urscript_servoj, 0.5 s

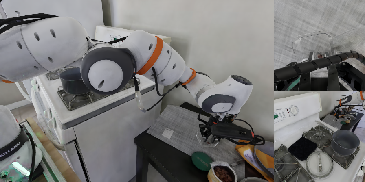R joints -33 74 -7 -49 14 125 -75, 638 -461 -135, 6 4 -100, 53 -85 0, 30. Camera 65 -474 404, 65 55 -52, 66 -75 2
servoj([-0.5808, 1.2936, -0.1195, -0.8588, 0.2410, 2.1779, -1.3060])
rq_move(168)

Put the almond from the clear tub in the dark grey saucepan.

servoj([-0.5891, 1.3135, -0.1191, -0.8471, 0.2374, 2.1841, -1.3134])
rq_move(169)
